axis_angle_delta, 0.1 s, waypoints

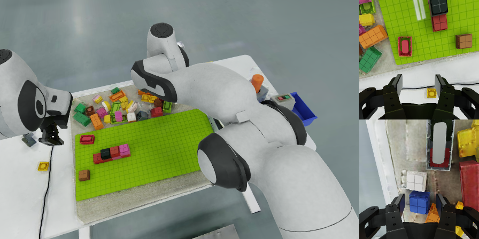R 843 -96 82, 29 6 -96, -96 9 -28, 47. L 619 262 174, 7 1 -100, -97 22 -6, 49. Camera 150 0 809, 54 -15 -82, -27 -96 0

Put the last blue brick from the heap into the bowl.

right position: 0.6 0.3 -0.8; rotation: -0.47 -0.86 0.19 0.7; gripper: 4.7
left position: 0.0 0.0 0.0; rotation: 0.42 0.30 -0.86 0.2; gripper: 5.0
